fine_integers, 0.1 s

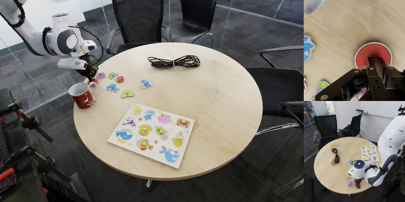R 519 308 23, 0 0 -100, -58 82 0, 12. Camera 341 -493 589, 39 56 -73, 75 -65 -9
51897,30798,2278,-9488,29916,-31,1182

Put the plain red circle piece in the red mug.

51607,30600,7727,-9507,29977,-46,47
